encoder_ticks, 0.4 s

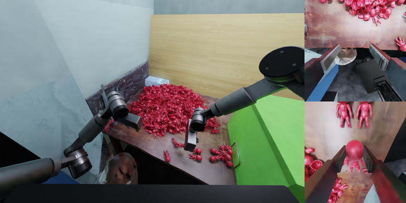R joints 15 102 -60 -83 -52 -33 -7, 484 -215 74, 1 1 -100, -96 30 -1, 28. L joints -127 -104 140 -98 -15 118 -36, 537 121 180, 23 -10 -97, -39 -92 0, 57. Torso joints 577. Base. Camera 141 0 720, 78 0 -63, 1 -100 0
2215,3208,1361,1104,1459,1670,1968,28,600,870,3635,929,1878,3396,1638,57,577,0,0,2048

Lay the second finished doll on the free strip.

2182,3078,1336,1165,1479,1643,1775,0,600,870,3635,929,1878,3396,1638,57,577,0,0,2048
